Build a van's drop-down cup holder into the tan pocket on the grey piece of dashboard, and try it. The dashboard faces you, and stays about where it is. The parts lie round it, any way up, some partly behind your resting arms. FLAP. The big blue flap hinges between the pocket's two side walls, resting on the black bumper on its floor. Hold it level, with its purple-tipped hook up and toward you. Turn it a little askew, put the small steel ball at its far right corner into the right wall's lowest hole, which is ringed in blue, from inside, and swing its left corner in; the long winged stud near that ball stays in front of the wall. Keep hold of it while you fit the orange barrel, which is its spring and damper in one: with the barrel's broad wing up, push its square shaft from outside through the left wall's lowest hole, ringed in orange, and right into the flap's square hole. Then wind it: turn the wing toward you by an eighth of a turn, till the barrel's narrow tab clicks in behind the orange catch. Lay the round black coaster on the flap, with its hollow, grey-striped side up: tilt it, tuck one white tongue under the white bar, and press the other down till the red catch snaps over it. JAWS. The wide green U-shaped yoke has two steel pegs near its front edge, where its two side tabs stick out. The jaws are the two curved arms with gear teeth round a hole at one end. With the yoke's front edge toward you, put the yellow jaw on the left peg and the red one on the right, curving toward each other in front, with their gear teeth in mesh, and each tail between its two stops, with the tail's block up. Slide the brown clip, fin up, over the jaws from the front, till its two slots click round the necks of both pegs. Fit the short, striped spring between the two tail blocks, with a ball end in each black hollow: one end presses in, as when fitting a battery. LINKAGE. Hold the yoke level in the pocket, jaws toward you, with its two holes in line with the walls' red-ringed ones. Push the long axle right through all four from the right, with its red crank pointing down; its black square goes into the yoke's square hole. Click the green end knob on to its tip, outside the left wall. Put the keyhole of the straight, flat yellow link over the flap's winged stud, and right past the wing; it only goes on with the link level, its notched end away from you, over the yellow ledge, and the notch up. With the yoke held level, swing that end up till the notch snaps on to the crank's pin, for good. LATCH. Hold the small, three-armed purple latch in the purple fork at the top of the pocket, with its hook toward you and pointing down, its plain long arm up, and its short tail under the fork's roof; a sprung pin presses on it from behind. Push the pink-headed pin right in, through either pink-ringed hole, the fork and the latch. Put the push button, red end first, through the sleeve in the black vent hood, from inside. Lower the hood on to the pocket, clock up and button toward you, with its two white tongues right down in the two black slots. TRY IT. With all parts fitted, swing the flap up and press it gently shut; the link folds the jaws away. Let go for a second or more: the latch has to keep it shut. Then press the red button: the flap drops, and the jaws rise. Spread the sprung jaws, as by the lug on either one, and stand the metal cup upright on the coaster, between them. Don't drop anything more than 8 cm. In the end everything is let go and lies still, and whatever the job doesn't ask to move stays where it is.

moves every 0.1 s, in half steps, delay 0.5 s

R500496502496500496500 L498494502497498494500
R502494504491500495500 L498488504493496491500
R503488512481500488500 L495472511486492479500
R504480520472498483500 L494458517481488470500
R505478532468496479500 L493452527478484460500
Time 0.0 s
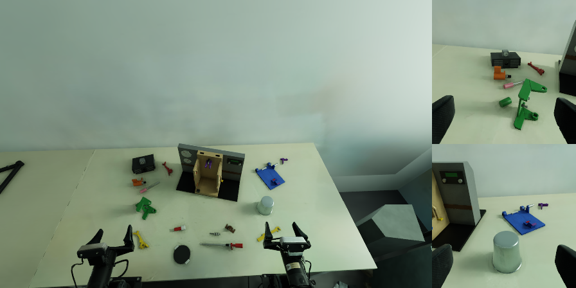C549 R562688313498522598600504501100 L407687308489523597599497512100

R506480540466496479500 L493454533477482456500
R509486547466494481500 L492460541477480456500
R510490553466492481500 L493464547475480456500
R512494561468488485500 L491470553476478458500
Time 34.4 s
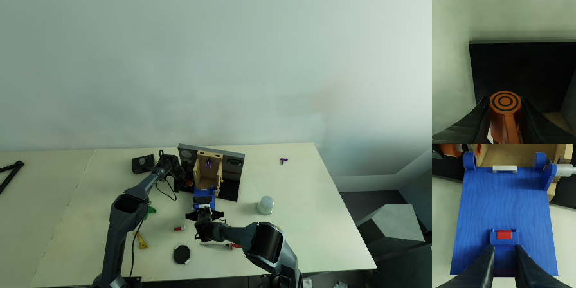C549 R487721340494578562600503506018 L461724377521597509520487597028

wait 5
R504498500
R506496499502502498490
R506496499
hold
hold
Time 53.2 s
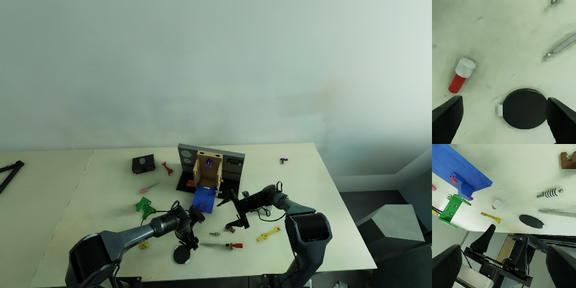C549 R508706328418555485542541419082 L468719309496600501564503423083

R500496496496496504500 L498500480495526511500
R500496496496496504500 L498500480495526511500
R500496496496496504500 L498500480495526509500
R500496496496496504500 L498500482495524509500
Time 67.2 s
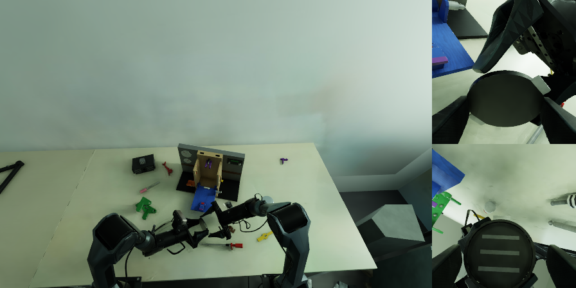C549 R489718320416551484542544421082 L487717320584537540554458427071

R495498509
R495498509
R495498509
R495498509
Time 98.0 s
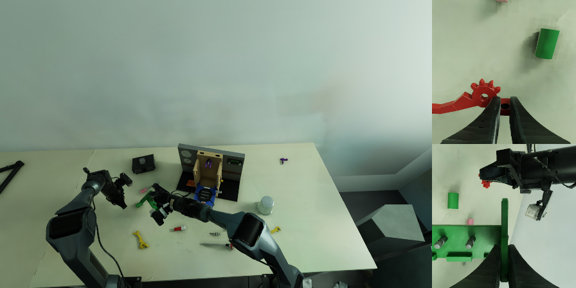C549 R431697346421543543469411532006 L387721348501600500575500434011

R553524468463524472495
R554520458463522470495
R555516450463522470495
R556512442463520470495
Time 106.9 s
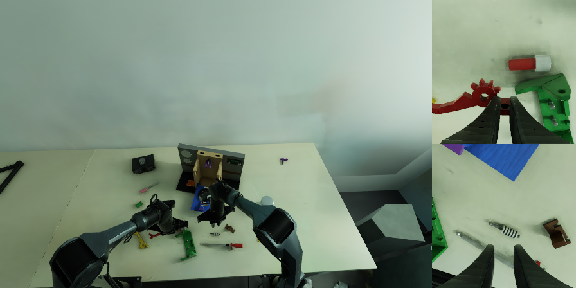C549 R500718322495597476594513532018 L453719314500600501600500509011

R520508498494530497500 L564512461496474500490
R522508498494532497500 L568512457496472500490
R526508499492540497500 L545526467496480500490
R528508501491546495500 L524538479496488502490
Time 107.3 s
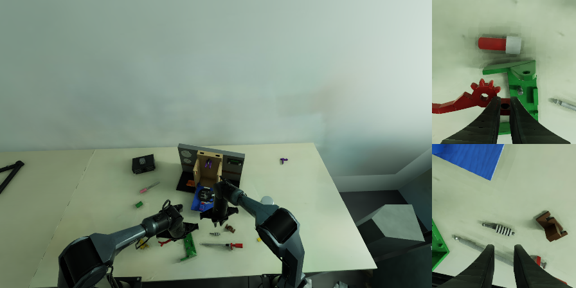C549 R503718322493596474598512518018 L464718309501600502598499522011

R532510501491550495500 L511534489496494502490
R532510501491552495500 L505524493
R532510499491548495500 L501514492
R528508499491544495500 L499510492
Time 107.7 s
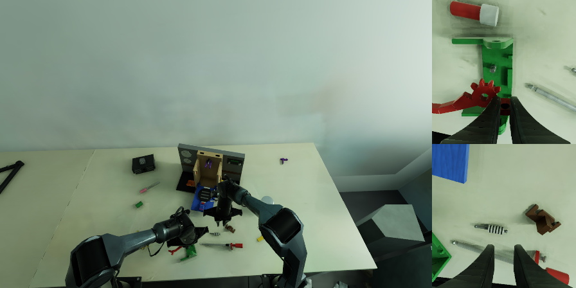C549 R507718322491596473600510499018 L475720303502600502593498535011

R522508498492536497500 L497510490
R518508498494530497500 L497510492
R516508498494528497500 L497508494
R516508498494528497500 L498504496
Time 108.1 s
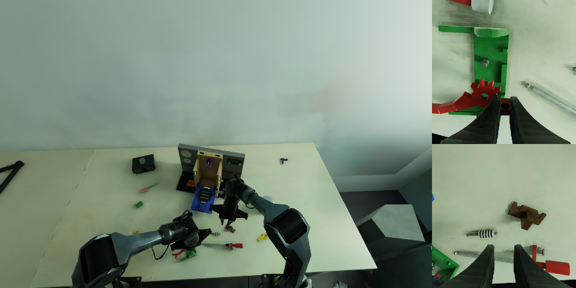C549 R512718323487595472597506475018 L477723303501600502593498537011

R516508496494526497500
R512508497496520498500
R510508495496514498500
R506508495498510500500
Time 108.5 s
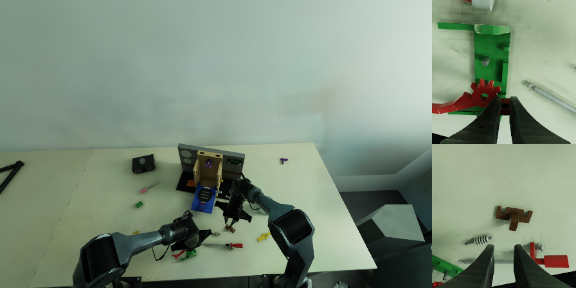C549 R516718324483594472589503455018 L477724302501600501593499538011

R503508494498506500500
R501508494
R502508496
R502508496
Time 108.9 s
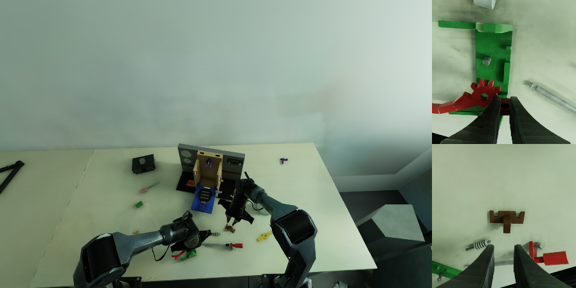C549 R518718324481594472584500445018 L476724302501600500593499538011

R500508496
R500506496
R500506496
R500504498
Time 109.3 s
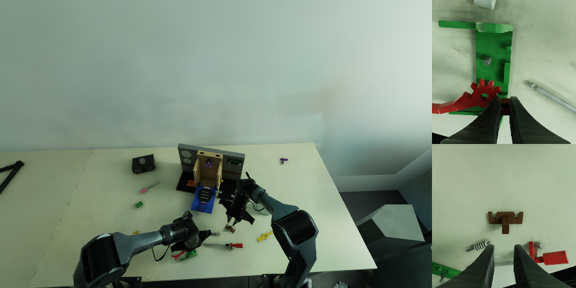C549 R518718324481594472583500444018 L476724302501600500593499538011

hold
hold
hold
L500504500
L500510500
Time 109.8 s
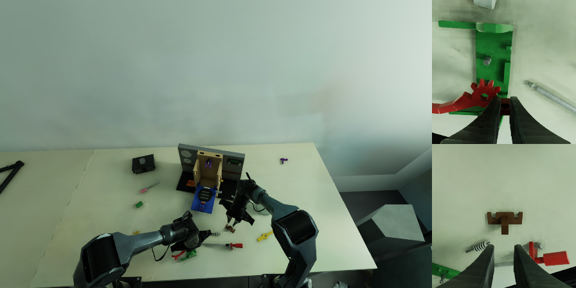C549 R518719324480594472582500443019 L476724302501600500593499538011

L500514500
L500516500
L500518500
L500518500
L500520500
L502520500
L502520500
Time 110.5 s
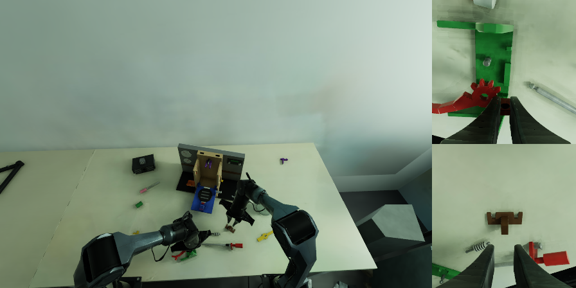C549 R518719324480594472582500443019 L476725302501600500593499538011

L502516500
L500516500
L500510500
L500508500
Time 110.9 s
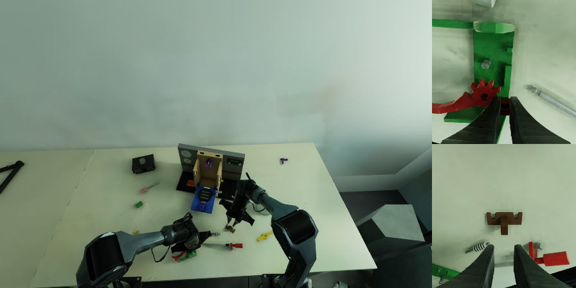C549 R518719324480594472582500443019 L476728302501600500593499538011

L500506500
L500506500
L500504500
L500504500
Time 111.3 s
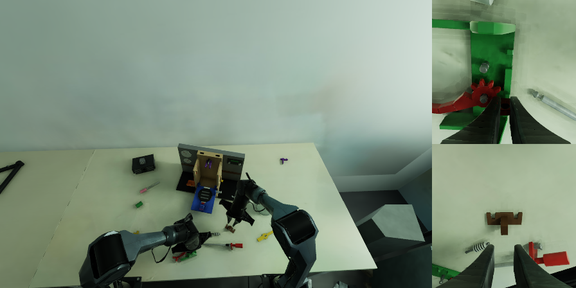C549 R518719324480594472582500443019 L476730302501600500592499538011

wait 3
R498516496 L500502500500498500514
R495530494500496500500 L500502500500498500508
R493548491
R492560485500494500500
R492554485 L498478500
R493544487 L498458500
R495528490 L496432500502496498507
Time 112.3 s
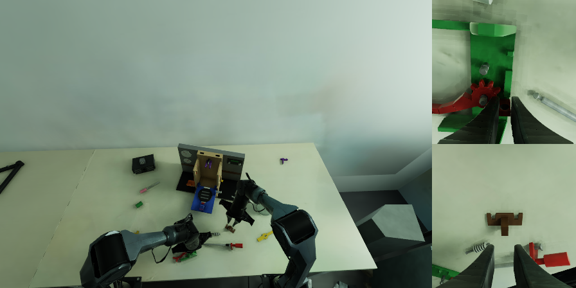C549 R518720324480594472582500442019 L476731302501600500592499538016

R499516492 L492412501502492496507
R501508492 L480432502501476492500
R501506492 L468460503499464488500
R501506492 L458484502499454486500
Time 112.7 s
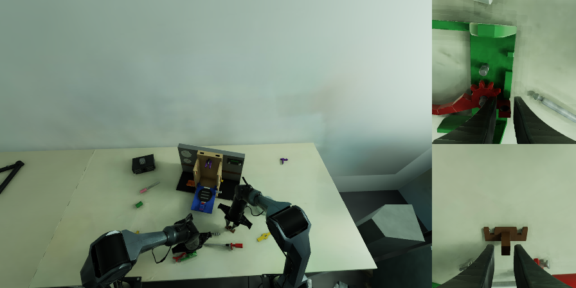C549 R517729322481594472582500443019 L476730302500600500592500538018

R501504492 L456494501499450486500
R501504492500498500481 L460494504500450484500
R501504494500498500481 L462492506500450482500
R500502498500498500492 L462492506502450482500
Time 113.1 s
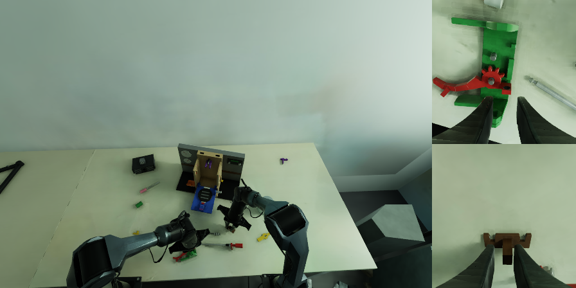C549 R517731322481594472582500443019 L474719301504600501588496547024

R502502498500498500492 L462494504502448482500
R502482498500498500492 L460494504500448484500
R502464498 L460494506500448484500
R502440498 L460494506500450484500
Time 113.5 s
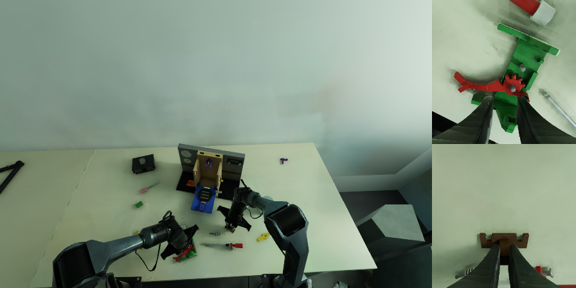C549 R517731322481594472583500444008 L466720300511599501572492569024

R502422500 L460494506502450482500
R500438504 L460494506502450482500
R500462504 L460494504502450482500
R502480504 L460494504500450484500
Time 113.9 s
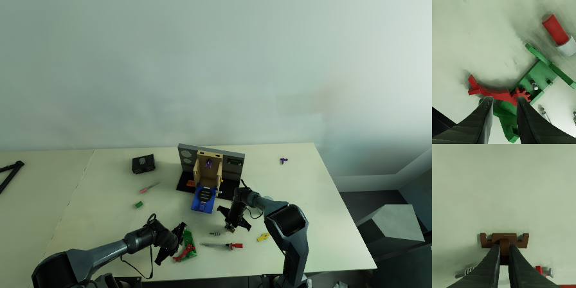C549 R517730321481594471583500444008 L459720300518598505548487587024

R503486506 L460496504500450484500
R501486506 L460496506500450484500
R501488506 L460496506502450484500
R500492504 L458494506502450484500
